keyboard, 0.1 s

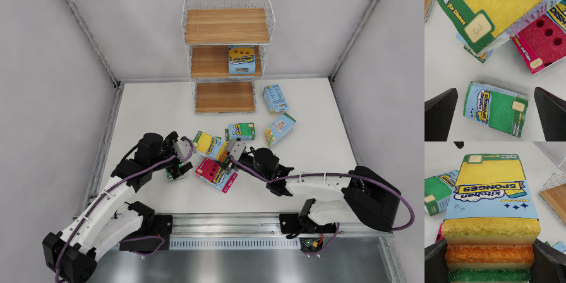R 1 760 379, -85 11 52, 49 -24 84, 67. L -140 770 375, 61 59 54, 44 31 -84, 85. Camera 939, -3 87 49, 100 4 0

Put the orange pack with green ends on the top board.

R> d3 r8 w5 e2 j1 x40 L> a2 f4 s2 q3 l1
